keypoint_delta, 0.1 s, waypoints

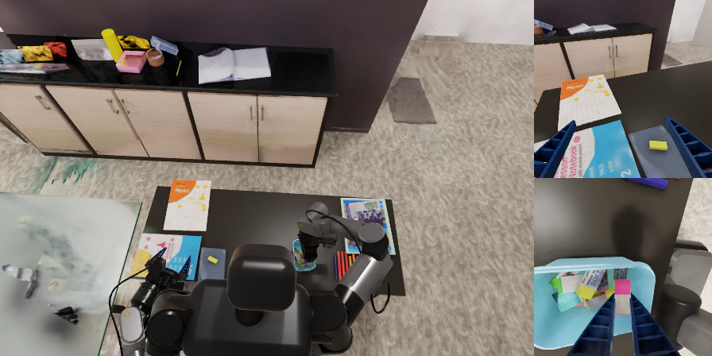R 181 1312 396, 2 96 -27, 12 -27 -96, 16. L -337 1174 374, 31 26 91, 95 -1 -32, 101. Camera 1379, 1 85 53, 100 -1 0

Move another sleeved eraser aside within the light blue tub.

R508519499502491467499496498
